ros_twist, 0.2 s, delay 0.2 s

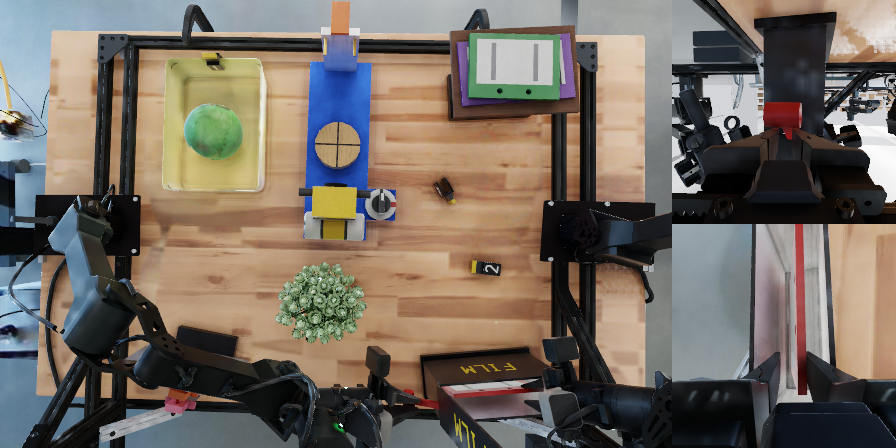R -273 -325 115, -26 42 -87, 97 10 -24, 19. L -296 -127 116, -10 -95 -31, 99 -11 -1, 9. Camera -14 -5 737, 3 2 -100, 2 -100 -2

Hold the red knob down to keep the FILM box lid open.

right_twist: {linear: {x: 0.088, y: 0.003, z: 0.145}, angular: {x: 0.00, y: 0.00, z: 0.00}}
right_gripper: {position: 0.020}
left_twist: {linear: {x: 0.001, y: 0.001, z: -0.002}, angular: {x: 0.00, y: 0.00, z: 0.00}}
left_gripper: {position: 0.008}
